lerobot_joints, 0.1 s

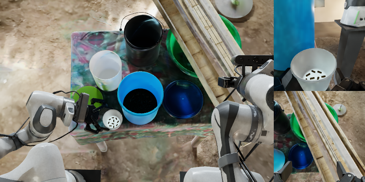R joints -4 -64 -7 -161 -2 125 -10, 346 -332 392, 48 1 -88, 2 -100 -1, 88. L joints -74 -82 127 -156 43 139 96, 286 116 42, -13 -91 -40, -99 15 0, 88. Camera -75 -2 1471, 33 1 -94, 2 -100 0
{"right_j1.pos": -3.8, "right_j2.pos": -64.4, "right_j3.pos": -7.5, "right_j4.pos": -161.4, "right_j5.pos": -1.8, "right_j6.pos": 125.2, "right_j7.pos": -9.7, "right_grip.pos": 100, "left_j1.pos": -73.7, "left_j2.pos": -81.6, "left_j3.pos": 127.0, "left_j4.pos": -156.0, "left_j5.pos": 43.0, "left_j6.pos": 138.9, "left_j7.pos": 96.1, "left_grip.pos": 100}

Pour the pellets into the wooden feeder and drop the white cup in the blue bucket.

{"right_j1.pos": -3.8, "right_j2.pos": -64.4, "right_j3.pos": -7.5, "right_j4.pos": -161.4, "right_j5.pos": -1.8, "right_j6.pos": 125.2, "right_j7.pos": -9.7, "right_grip.pos": 100, "left_j1.pos": -76.2, "left_j2.pos": -80.3, "left_j3.pos": 127.8, "left_j4.pos": -157.1, "left_j5.pos": 44.1, "left_j6.pos": 142.3, "left_j7.pos": 94.6, "left_grip.pos": 100}
